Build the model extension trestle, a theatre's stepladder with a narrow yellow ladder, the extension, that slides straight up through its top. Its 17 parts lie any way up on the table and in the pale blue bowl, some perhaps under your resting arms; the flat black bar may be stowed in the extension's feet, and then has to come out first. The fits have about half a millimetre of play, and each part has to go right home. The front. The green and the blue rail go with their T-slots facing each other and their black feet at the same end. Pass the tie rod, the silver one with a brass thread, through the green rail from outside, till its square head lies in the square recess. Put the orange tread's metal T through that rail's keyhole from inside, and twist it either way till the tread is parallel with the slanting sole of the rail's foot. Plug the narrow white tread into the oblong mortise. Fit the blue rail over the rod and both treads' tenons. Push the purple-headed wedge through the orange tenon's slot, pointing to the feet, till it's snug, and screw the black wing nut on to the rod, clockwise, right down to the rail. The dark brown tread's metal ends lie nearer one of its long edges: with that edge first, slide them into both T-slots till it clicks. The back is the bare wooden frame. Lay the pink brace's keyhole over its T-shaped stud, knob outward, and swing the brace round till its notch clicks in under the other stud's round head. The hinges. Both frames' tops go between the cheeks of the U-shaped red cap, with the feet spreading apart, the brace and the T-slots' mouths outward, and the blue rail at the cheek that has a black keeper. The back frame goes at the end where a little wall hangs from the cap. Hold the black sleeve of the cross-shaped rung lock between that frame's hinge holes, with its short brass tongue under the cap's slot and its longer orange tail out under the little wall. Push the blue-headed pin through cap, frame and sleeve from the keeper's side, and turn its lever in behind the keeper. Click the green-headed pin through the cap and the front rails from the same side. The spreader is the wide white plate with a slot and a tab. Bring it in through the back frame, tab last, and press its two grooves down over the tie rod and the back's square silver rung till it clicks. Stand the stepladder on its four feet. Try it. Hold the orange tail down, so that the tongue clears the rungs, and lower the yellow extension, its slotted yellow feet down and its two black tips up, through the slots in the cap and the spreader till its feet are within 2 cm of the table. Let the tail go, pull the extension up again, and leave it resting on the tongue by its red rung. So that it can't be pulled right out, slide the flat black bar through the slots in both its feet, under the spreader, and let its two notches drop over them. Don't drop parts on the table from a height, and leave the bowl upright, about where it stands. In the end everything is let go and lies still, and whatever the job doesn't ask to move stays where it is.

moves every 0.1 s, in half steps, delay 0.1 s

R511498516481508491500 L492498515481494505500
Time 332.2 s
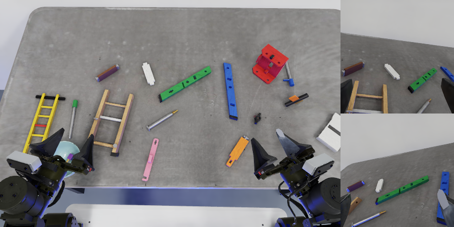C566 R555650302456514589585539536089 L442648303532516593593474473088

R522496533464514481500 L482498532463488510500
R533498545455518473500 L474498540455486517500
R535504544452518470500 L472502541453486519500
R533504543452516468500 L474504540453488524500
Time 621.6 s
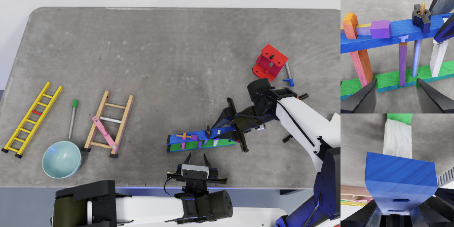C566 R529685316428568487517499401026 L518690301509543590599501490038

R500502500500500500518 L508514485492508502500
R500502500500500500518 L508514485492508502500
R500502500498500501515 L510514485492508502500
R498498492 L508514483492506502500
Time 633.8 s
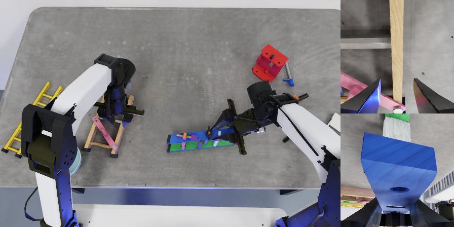C566 R528684316429570492513501401026 L456696326494597476597500477032

L501502496
L501502496
hold
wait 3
L500518494
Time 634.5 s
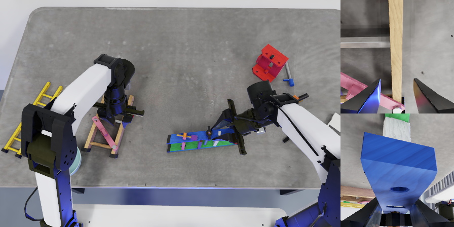C566 R528684316429570492513501401026 L456696326495597475597499477032

L499532488
L500528494
L502522499
L502520499502500501500
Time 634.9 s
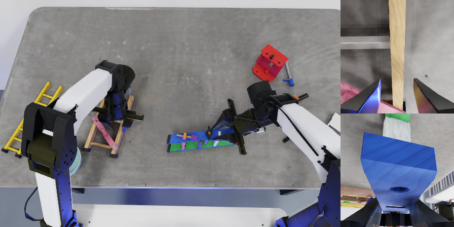C566 R528684316429570492513501401026 L456701323495596474597499477032

L501520498
L501518498
L501516498
L500516500
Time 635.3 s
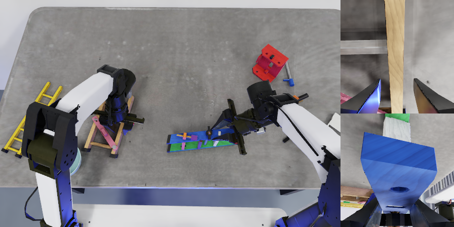C566 R528684316429570492513501401026 L456704322495596474597499477032

L500516500
L500516500
L500512500
L501508502
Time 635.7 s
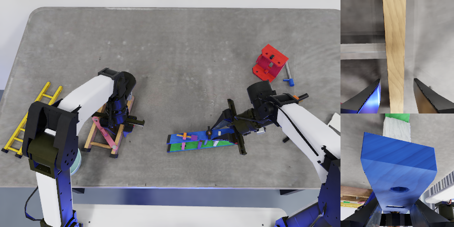C566 R528684316429570492513501401026 L456707322495596474597499477032

L501504502
L501502502500500500467
L500502500500500500467
L500502500501500502482
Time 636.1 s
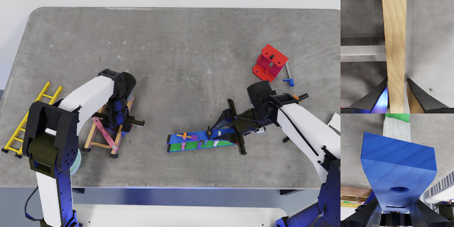C566 R528684316429570492513501401026 L455707322494596474597499477012

L501500502500498500489
L501500502500498500489
L500500500500500500489
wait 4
L504480499
L506460498502500499490
L523432485508500500490
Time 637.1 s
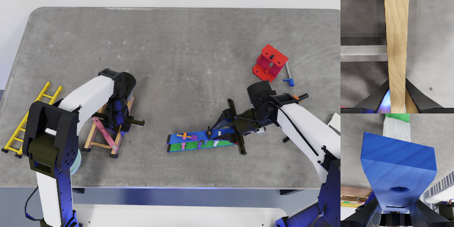C566 R528684316429570492513501401026 L456704321495596474597499477012

L542416478514500498490
L552406463517500495490
L551404453517500493490
L545402444518500491490
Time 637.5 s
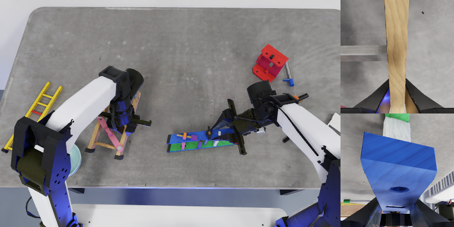C566 R528684316429570492513501401026 L466686314500599485597497475012

L539404437518498491490
L526406430519498486490
L518406429520498482490
R499480502 L502408427523498477490
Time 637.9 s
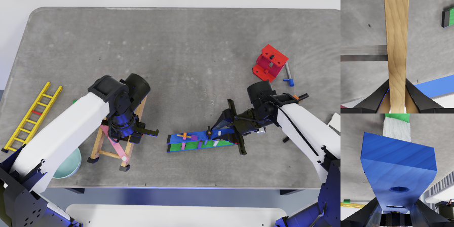C566 R528684316429570492512501401026 L471668300510599497596490473012

R497460503 L492410425525498472490
R464456518499508504490 L465424449535498469490
R427456529499516511490 L446438476542498465490
R398460537498522517490 L425466527549496476490
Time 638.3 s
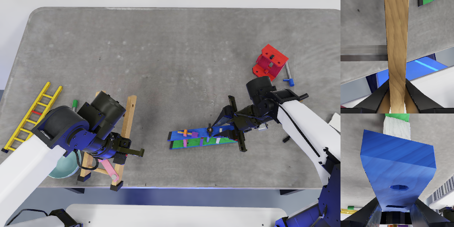C566 R526682319435576496507501400026 L465656290526595514594478473012

R391460541499526519490 L418486562553498487490
R387462540497526519490 L410502581549498503490
R385462540497526519490 L409504583547498512490
R384466538498526521490 L410504573542500517490
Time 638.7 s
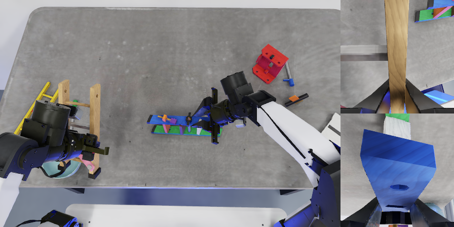C566 R509681328435576510488503401026 L447658301525589539595484474012

R385468536498524521490 L411502562536500519490
R385468534497522519490 L430496546530500517490
R386468532497520519490 L445492534525500514490
R386470530497520519490 L473488522519502509490
